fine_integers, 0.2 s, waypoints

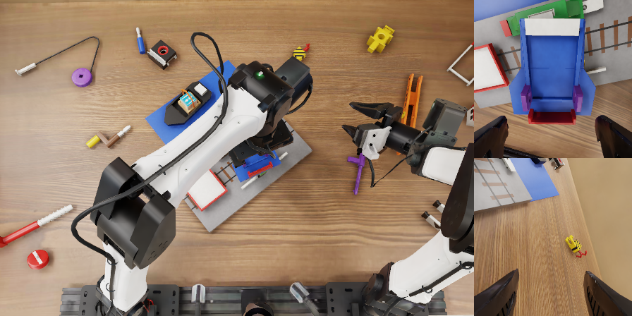R 382 -225 85, 58 75 -33, 62 -15 77, 52. L 287 -8 146, 0 1 -100, 42 -91 -1, 68. Camera 29 21 890, 31 1 -95, -1 -100 -1
38241,-22533,8467,15255,20319,18103,5234,28711,-847,14569,-30561,-6755,18,6821

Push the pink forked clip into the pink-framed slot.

36877,-32488,9804,21067,16722,15216,5592,28696,-828,14850,-30628,-6805,-37,6757
